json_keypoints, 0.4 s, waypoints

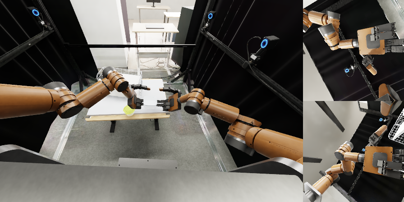R 671 -62 221, 14 92 36, 26 -39 88, 150, tips -95 -46 167, -186 -206 106, -164 -228 95, -37 -90 43, -19 -109 36. L 672 24 223, 28 -96 7, -23 -14 -96, 151, tips -94 46 167, -187 207 103, -165 232 95, -37 90 43, -18 109 35. Base. Head 0 50. Camera 96 -4 835, 64 0 -76, 4 -100 3
{"right": {"points": [653.9, -172.5, 177.3, 648.8, -28.9, 145.9, 693.0, -95.1, 296.1], "thumb": [-95.5, -45.8, 167.3], "index": [-185.8, -205.5, 106.4], "middle": [-163.6, -228.5, 95.2], "ring": [-37.0, -90.1, 43.3], "little": [-18.6, -109.0, 35.8]}, "left": {"points": [638.5, 139.0, 214.4, 651.9, 12.3, 140.5, 691.4, 35.7, 305.2], "thumb": [-93.8, 45.9, 166.8], "index": [-186.9, 207.4, 102.6], "middle": [-164.7, 231.8, 94.5], "ring": [-36.7, 90.4, 43.1], "little": [-18.4, 109.1, 34.7]}, "base": [0.0, 0.0, 0.000], "head": [0.000, 0.869]}

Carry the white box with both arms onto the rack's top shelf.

{"right": {"points": [642.5, -163.3, 225.7, 640.1, -19.7, 194.1, 682.8, -86.6, 344.5], "thumb": [-94.9, -45.3, 167.4], "index": [-185.7, -205.5, 106.7], "middle": [-163.5, -228.4, 95.2], "ring": [-37.3, -90.3, 42.8], "little": [-18.8, -109.2, 35.5]}, "left": {"points": [632.7, 148.5, 262.9, 643.8, 21.6, 188.8, 684.0, 44.1, 353.5], "thumb": [-94.1, 46.0, 166.8], "index": [-186.9, 207.4, 102.4], "middle": [-164.6, 232.0, 95.2], "ring": [-36.7, 90.5, 43.1], "little": [-18.7, 109.3, 34.3]}}
